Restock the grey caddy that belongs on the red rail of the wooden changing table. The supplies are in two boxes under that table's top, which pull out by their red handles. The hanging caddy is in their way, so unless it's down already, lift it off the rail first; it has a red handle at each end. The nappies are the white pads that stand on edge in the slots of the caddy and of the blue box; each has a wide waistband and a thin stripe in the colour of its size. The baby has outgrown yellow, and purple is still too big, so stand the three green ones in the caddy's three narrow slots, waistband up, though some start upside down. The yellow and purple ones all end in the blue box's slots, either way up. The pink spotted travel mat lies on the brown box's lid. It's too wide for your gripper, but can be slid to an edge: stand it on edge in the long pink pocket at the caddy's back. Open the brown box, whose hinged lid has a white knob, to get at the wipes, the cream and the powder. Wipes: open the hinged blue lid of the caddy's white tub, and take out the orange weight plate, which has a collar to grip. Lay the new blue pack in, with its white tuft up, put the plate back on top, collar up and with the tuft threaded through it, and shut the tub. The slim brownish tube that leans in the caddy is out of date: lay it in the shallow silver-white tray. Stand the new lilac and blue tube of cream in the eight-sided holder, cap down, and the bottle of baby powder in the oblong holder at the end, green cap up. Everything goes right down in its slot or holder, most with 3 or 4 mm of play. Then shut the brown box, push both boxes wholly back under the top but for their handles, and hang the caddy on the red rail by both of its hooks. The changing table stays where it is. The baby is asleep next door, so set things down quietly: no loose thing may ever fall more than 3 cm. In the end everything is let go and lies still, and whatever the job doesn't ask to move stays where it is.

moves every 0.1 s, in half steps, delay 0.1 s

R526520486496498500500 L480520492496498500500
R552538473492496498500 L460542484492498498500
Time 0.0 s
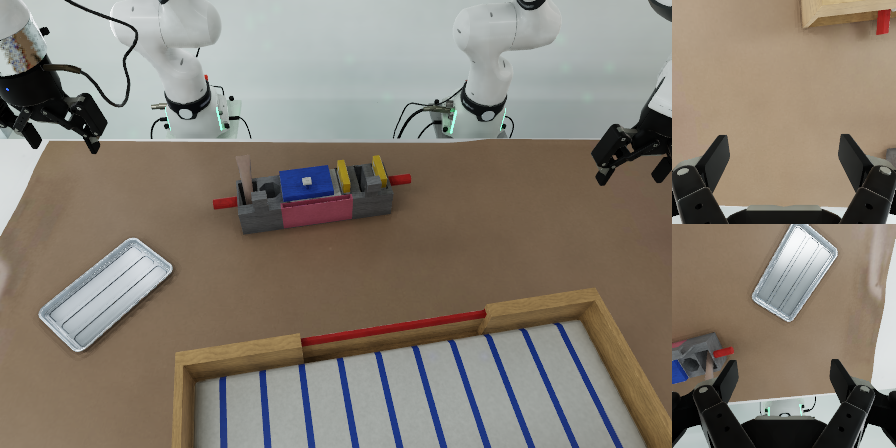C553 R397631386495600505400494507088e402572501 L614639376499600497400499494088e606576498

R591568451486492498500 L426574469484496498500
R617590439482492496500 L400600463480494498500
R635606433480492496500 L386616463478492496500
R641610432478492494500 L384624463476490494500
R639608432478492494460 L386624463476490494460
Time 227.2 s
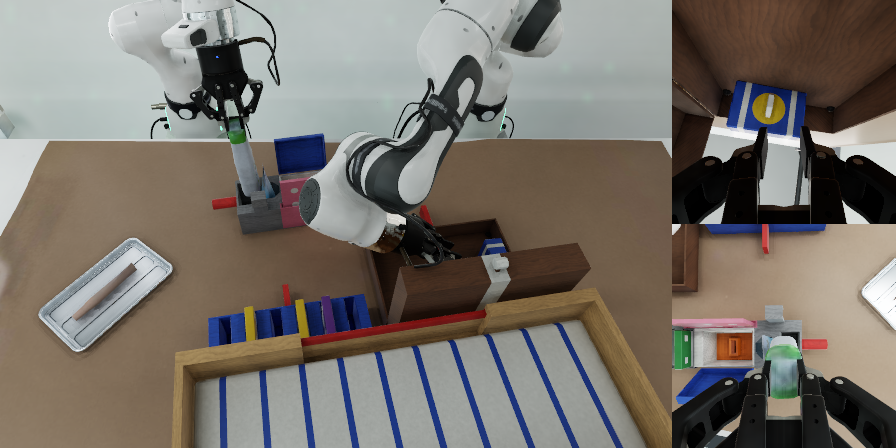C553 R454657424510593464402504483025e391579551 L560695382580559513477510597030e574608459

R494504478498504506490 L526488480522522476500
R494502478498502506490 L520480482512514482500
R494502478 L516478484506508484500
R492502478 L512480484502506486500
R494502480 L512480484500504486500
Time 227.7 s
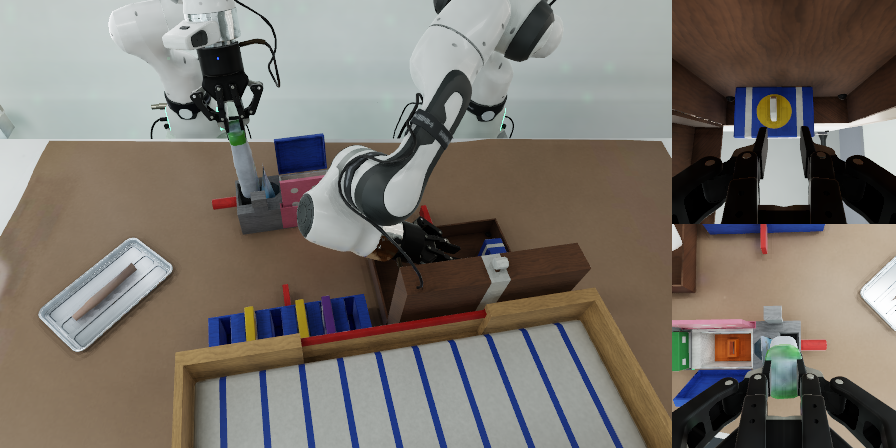C553 R453657424509593464401503483025e392578551 L563697381584553511487499599030e572612457

R498500484 L512482484500504488500
R502496488 L512482484498504488500
R504494492 L508486486498502490500
R504492496 L502492490500502492500
R502494500 L500498494
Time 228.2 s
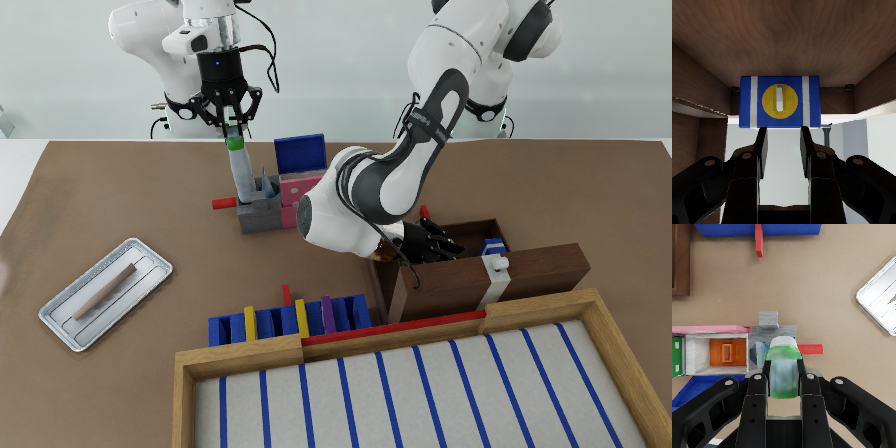C553 R453658421507593463401501484025e393577549 L564694379587549510489500599030e571612457

R500498502
R498500504
R498500506
R498500506
R498500506
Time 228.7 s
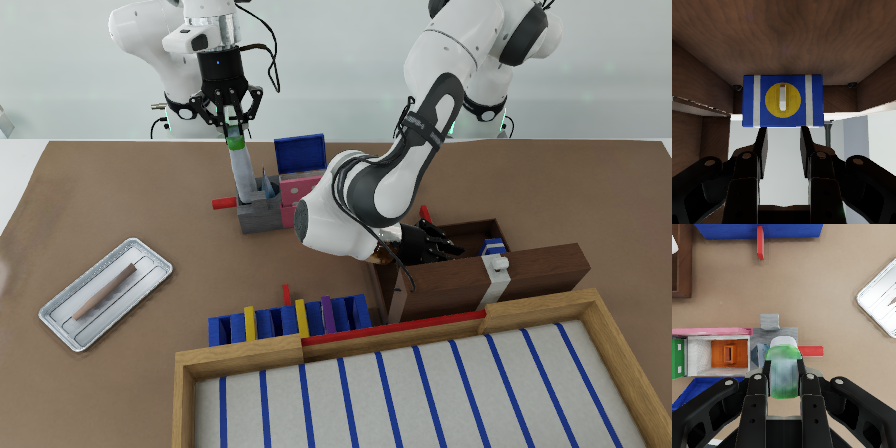C553 R453657421508593463401502484025e393577548 L564695379588547509489500599030e570614457

R498500506
R498500504
R498500504
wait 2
R500504502
R500508502
R500514504
R500520504500502502490
R500526504
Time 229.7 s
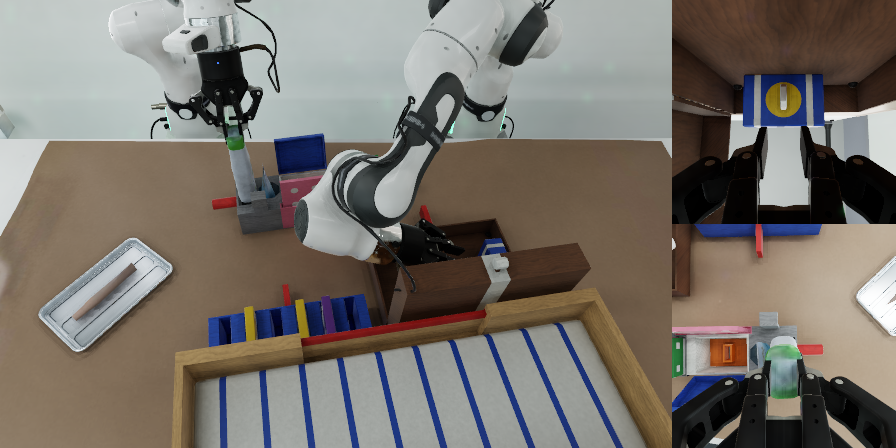C553 R453658421507593464401501484025e393577548 L564694378587548509490500599030e570614457

R500530504
R500526502
R500522498
R500516496
R500516496 L500500504
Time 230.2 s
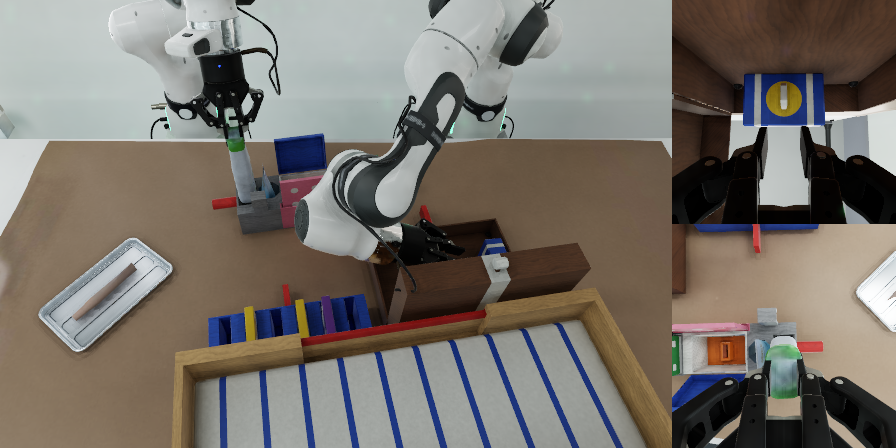C553 R453660422506593465401500485025e393577548 L564694378587548509489500599030e570614457

R500516496 L500502504
R500514496 L500502504
R502514496 L500502504
R502510496
R500504496
hold
R498496498
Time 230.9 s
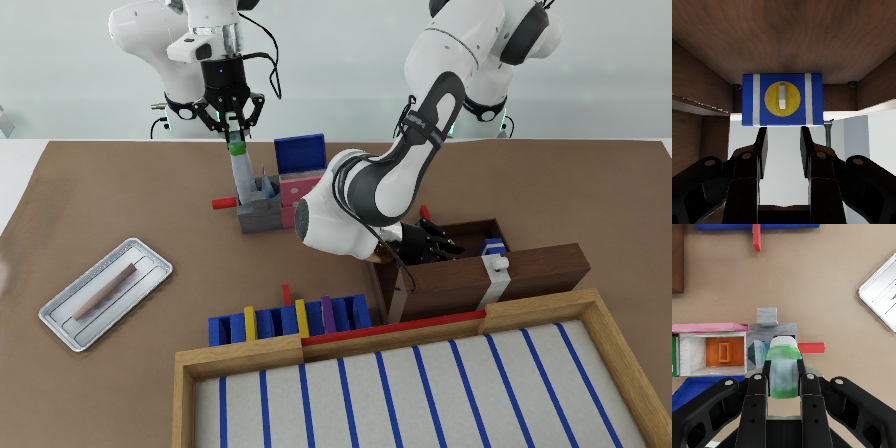C553 R453662422506593464401500485025e394577548 L564694379587548510490499599030e570613457

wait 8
R500514500
R500532500
R500554500
R500572502
R500574500
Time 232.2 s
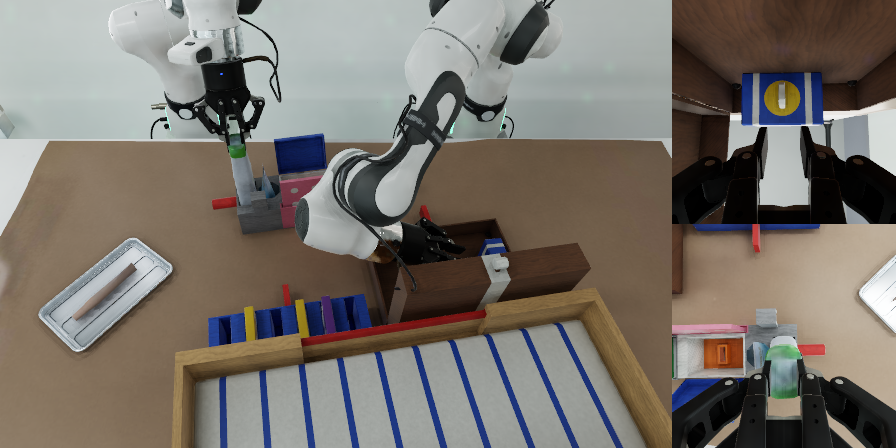C553 R453666422506593463401500484025e395576547 L564694379587548509490499599030e570613457

R500568500
R500552498
R500540498
R500528498
R500518500
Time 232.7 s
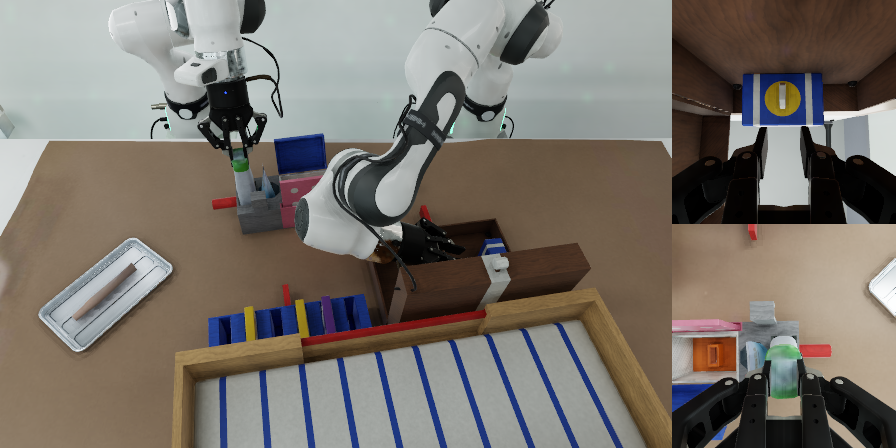C553 R453674422506593463401500484025e396575544 L564694379587548509490499599030e570613457

R500514500500502500516
R500512500500502500516
R500512500500502500516
R498512500500502500508
R498514502
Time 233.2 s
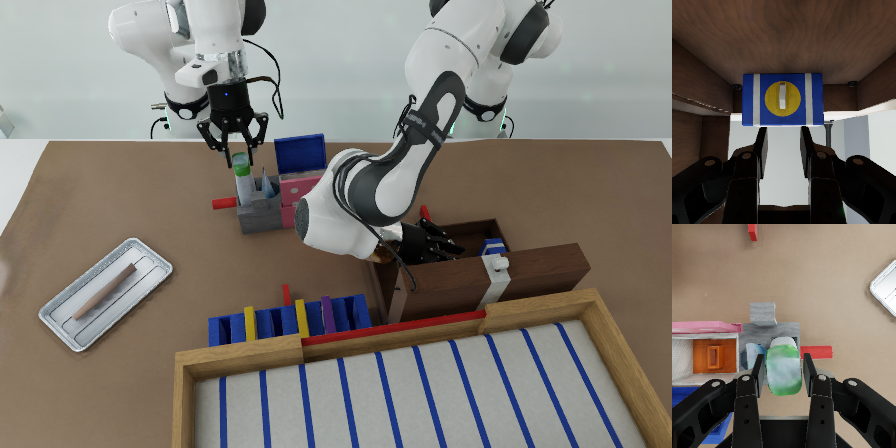C553 R453674421506593463401500485041e397575543 L564694379587548509490499599030e570613457

R498514504
R500510502
R500506502
hold
hold
